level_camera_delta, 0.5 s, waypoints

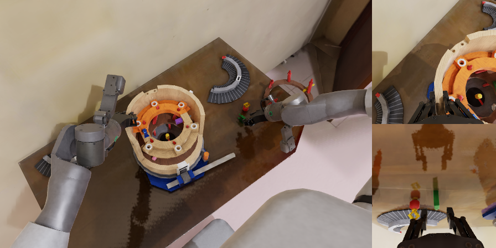R 232 845 490, -31 87 39, -78 0 -63, 33. L -173 686 412, 12 69 72, 99 -1 -16, 13. Camera 901, 0 88 48, 100 0 0

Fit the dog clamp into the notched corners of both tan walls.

R488536516501501500499 L500500500500500500487
